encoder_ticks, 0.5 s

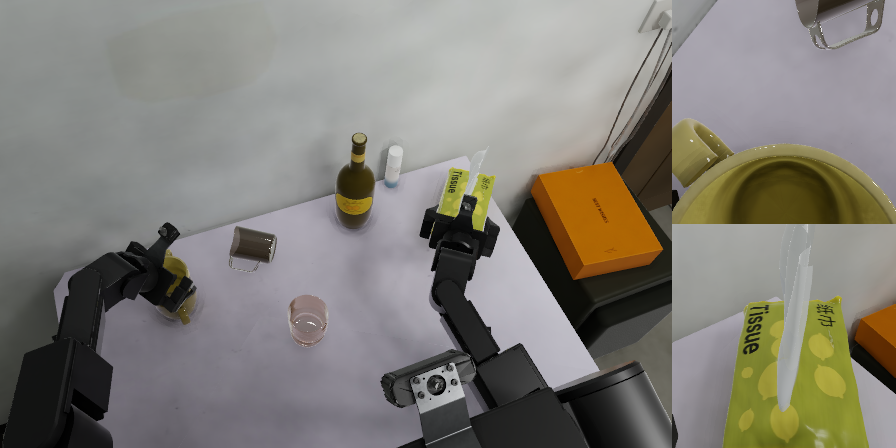R joints -12 7 8 -91 3 -44 39, 502 -331 124, 75 -55 -37, -60 -80 0, 100. L joints 60 -39 -69 54 59 -42 -40, 568 256 110, 30 -45 -84, -83 -56 1, 98. Camera -65 179 1188, 50 -21 -84, -35 -94 2
1908,2131,2139,1017,2083,1546,2486,100,2728,1606,1261,2664,2720,1565,1593,98

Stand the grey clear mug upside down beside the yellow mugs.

1908,2131,2139,1017,2083,1546,2486,100,2763,1549,1273,2748,2781,1565,1507,100
